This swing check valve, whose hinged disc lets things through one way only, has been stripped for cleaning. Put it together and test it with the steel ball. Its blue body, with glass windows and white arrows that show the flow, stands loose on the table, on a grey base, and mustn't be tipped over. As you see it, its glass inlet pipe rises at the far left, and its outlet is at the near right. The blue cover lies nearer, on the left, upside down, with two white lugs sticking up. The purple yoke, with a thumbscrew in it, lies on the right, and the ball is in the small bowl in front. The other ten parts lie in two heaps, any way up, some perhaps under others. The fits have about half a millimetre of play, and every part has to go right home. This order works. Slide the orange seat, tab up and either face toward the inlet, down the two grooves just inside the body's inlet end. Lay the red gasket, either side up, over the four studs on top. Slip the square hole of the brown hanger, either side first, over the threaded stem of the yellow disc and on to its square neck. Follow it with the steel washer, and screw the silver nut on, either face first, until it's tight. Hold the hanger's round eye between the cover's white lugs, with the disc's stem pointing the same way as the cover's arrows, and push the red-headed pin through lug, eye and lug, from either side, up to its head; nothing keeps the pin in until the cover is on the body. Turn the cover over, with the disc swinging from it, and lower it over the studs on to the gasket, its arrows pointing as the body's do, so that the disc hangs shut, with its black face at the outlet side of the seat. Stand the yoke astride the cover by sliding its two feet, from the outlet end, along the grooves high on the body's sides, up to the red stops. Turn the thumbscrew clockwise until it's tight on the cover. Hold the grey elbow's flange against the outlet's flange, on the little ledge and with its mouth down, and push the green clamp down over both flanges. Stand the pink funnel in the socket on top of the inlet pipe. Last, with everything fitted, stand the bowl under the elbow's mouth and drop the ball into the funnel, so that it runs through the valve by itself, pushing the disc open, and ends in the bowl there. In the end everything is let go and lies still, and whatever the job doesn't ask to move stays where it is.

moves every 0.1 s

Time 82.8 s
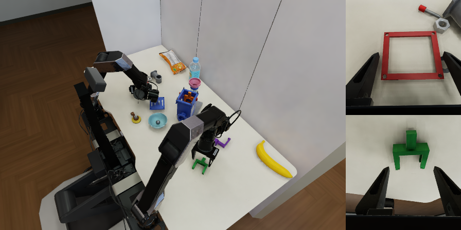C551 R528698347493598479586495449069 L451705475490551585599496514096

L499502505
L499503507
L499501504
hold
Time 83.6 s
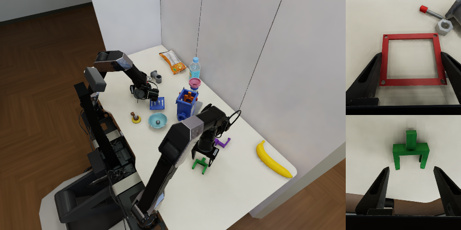C551 R528698347493598479586495449069 L450706477490551585599497514087

L501499500500500499460
L500499500500500499460
L500499500500500500460
hold
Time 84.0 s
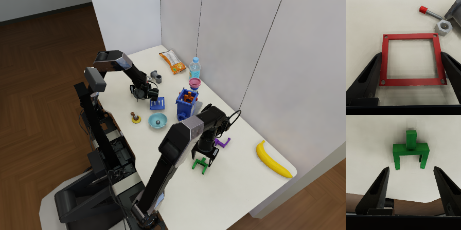C551 R528698347493598479586495449069 L450706477490551585599496514087

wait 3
L502487497498502501490
L504474494497504503490
L510463489493507503490
L513461484489511505490
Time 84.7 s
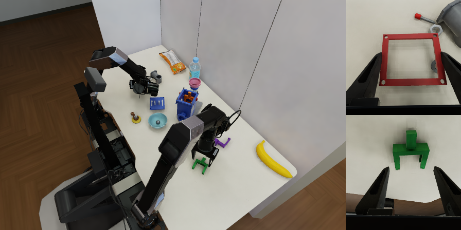C551 R528698347493598479586495449069 L452697475491557582600506506087

L515464482488513503490
L515469482488513502490
L515474481488514501490
L516477481489515501490
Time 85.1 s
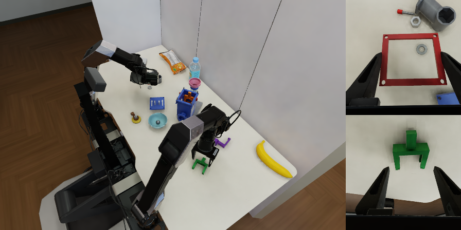C551 R528698347493598479586495449069 L458686467503570571598511485087

L516479480489515500490
L517480480489515499490
L518481480490516498490
L519482480491516497490
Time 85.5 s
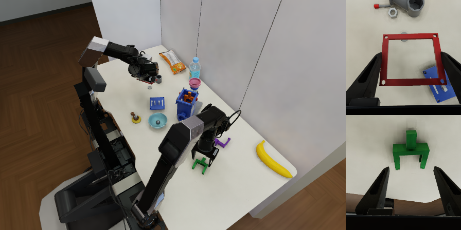C551 R528698347493598479586495449069 L464680461515579559593509465087

L520483479492516497490
L521483479492517496490
L521485479493517496490
L522485480493517495490
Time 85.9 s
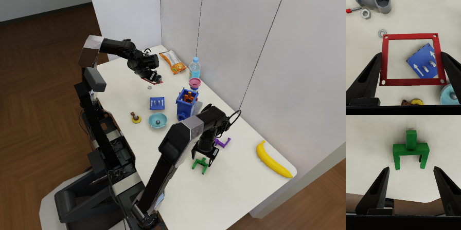C551 R528698347493598479586495449069 L472674453530584544582501443087

L523485479494518495490
L523485480495517494490
L523485479496517494490
L523487479496518494490
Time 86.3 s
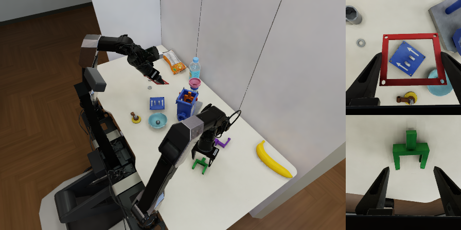C551 R528698347493598479586495449069 L481667444547584526562489422087

L523487479497518493490
L523487481498517493490
L523487480499517493490
L523488480499517492490
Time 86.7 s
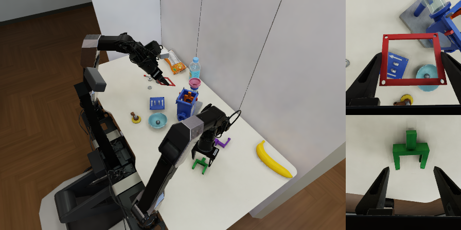C551 R528698347493598479586495449069 L489662437559580512542483411087

L522489480499517492490
L522489481500517492490
L522489483501517491490
L522491485502516491490
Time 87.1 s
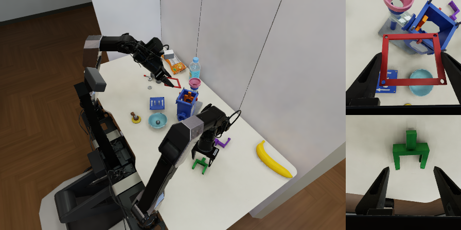C551 R528698347493598479586495449069 L499657429570571494512480403087

L521492486502515491490
L521493485503515491490
L520496486504515491490
L520499486504515491490
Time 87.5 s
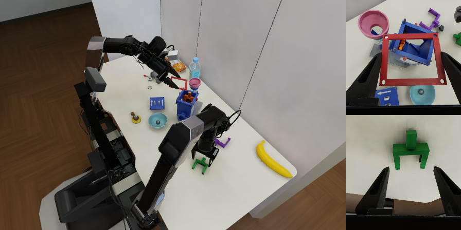C551 R528698347493598479586495449069 L506653422576562481487485402087

L520502486504515491490
L519505487504515491490
L517510490504512492490
L513513493504509494490
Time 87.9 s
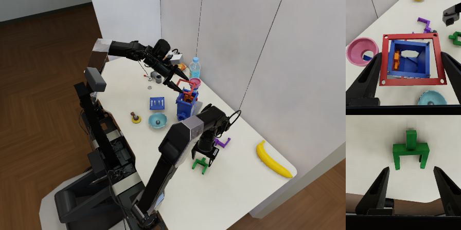C551 R528698347493598479586495449069 L513654417579553469467495406087

L509512494503507496490
L506508497502504498490
L504507499501502499490
L503508499501502499490
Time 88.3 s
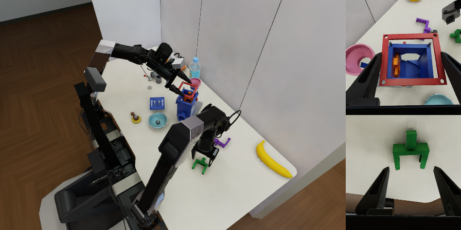C551 R528698347493598479586495449069 L515656416579551467462498407087

L502510499
L502509499500502499490
L502508498501502498490
L501507499
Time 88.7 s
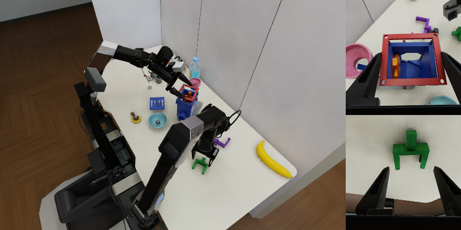C551 R528698347493598479586495449069 L516660415579551465460500408087

L500504499
hold
L501498499
L500498499
hold
L500503498
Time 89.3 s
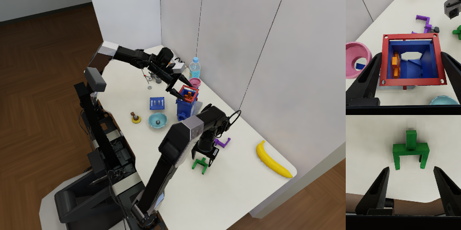C551 R528698347493598479586495449069 L516662415579551465460500409087

L500504497
L499508498
L499508498
L499507499
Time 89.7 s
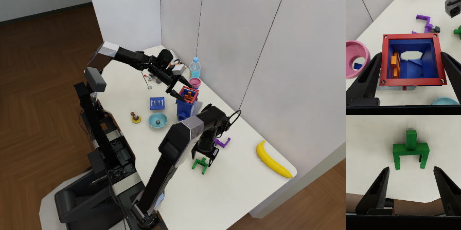C551 R528698347493598479586495449069 L516663415579550465460501409087

L500508499
L500509499
L500510499
L500509499
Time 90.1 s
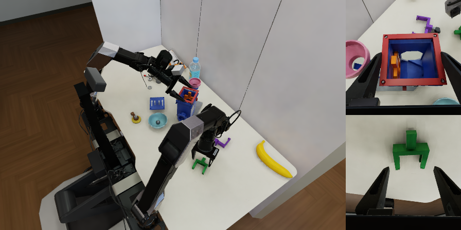C551 R528698347493598479586495449069 L516664415580548465460501409087

L500509499
L500508499
L500508499
L500509499
L500509499
L500508499
L500508499
L500507499
L500507499
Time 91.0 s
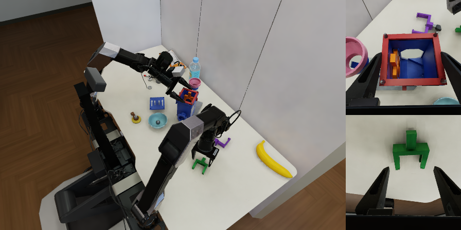C551 R528698347493598479586495449069 L516666415579550465460501408087

hold
L500497500
L500498500
L500497500
L500498500
L500498500
L500498500
L500498500
L500498500
hold
L500498500500501500514
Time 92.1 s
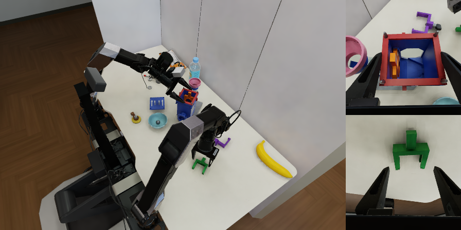C551 R528698347493598479586495449069 L516666415579550465460500408088

L500498500500501500509
L500500500500500500507
L501498501
L500497500
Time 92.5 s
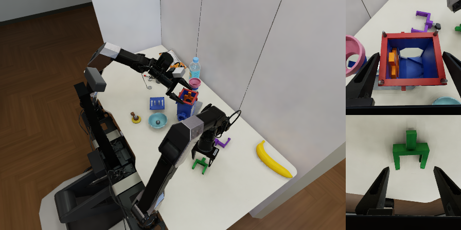C551 R528698347493598479586495449069 L516667415579551465459500409095

L500497501
L500498501
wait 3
L491495505
L483490510
L480475516500498499500
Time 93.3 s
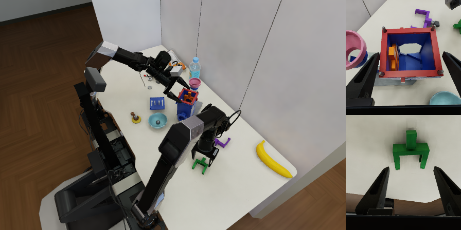C551 R528698347493598479586495449069 L512665417578552465459500409095

L482464520501497497500
L484466526503495499500
L483474530505494502500
L486482529505494504500
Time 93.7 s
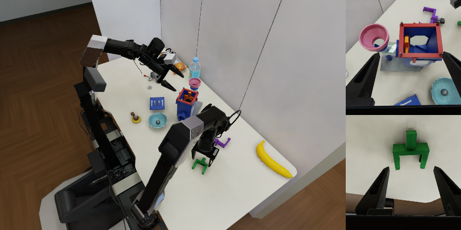C551 R528698347493598479586495449069 L506655426579555472464504407095

L485495529505494507500
L484506531505494510500
L486509527504495510500
L487513525504496510500
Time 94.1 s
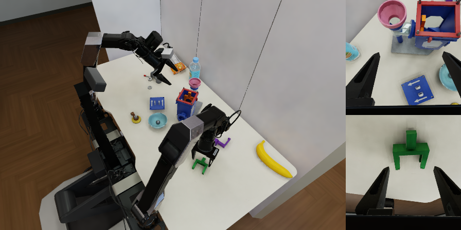C551 R528698347493598479586495449069 L499657437573566481470506405095

L485520525504496513500
L487519521503496512500
L487519520503497511500
L483523521504497513500
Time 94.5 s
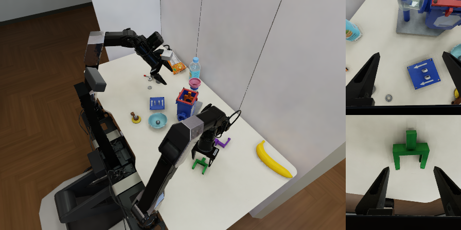C551 R528698347493598479586495449069 L493664445561578488472507404095

L485520519503497512500
L485520517502498512500
L482523519502498514500
L484520516502498512500
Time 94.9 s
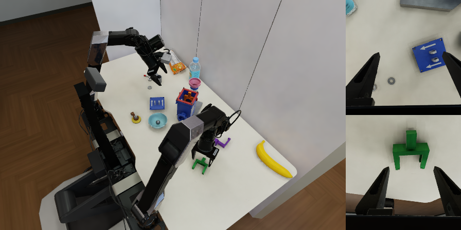C551 R528698347493598479586495449069 L486672451547588492473506404095

L484521516502498512500
L479523517501499514500
L482519515501498512500
L482520515501498512500
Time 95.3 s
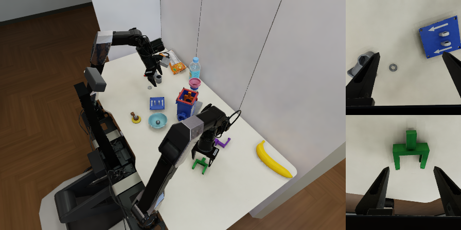C551 R528698347493598479586495449069 L480678457534594495474504403095

L478522515500499515500
L480520514500499513500
L481520515500499513500
L477521516500500515500
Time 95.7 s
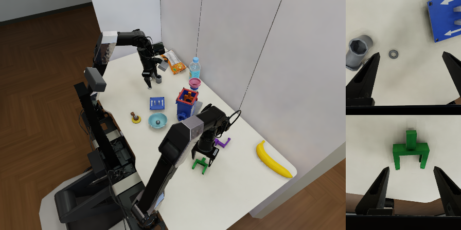C551 R528698347493598479586495449069 L471686462515599496473500404095

L480518514500499513500
L486516515500499509500
L488515515500499507500
L489514515501498507500
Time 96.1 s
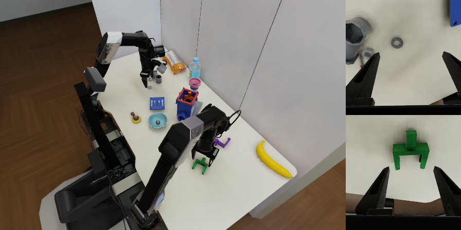C551 R528698347493598479586495449069 L465692468503600497474498403095

L491512512501499506500
L494509508500500505500
L497508507500499502500
L500508506
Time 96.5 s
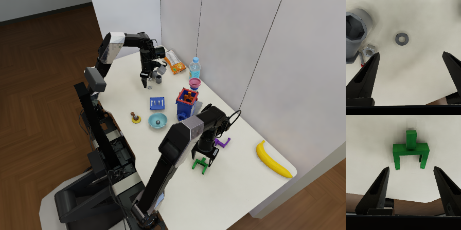C551 R528698347493598479586495449069 L463695471499600497475497403095

L501507506502499499500
L502507505
L501506505
L501505505501500499500
